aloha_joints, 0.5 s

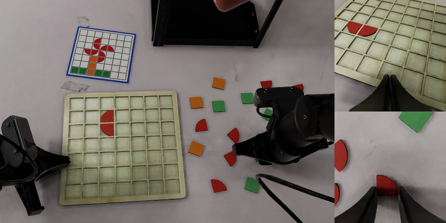R joints 7 98 -39 2 27 1, 269 -266 13, 17 0 -99, 7 -100 1, 23. L joints -6 119 -22 64 -58 -7, 251 112 16, 30 -78 -56, -93 -37 2, 0. Camera 5 -1 702, 45 -10 -89, -3 -99 10
[-0.097, 2.070, -0.382, 1.119, -1.012, -0.126, 0.00, 0.128, 1.709, -0.689, 0.044, 0.466, 0.023, 0.23]

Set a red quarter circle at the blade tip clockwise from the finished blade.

[-0.098, 2.100, -0.372, 1.103, -0.927, -0.115, 0.00, 0.326, 1.686, -0.808, -0.056, 0.562, 0.315, 0.12]
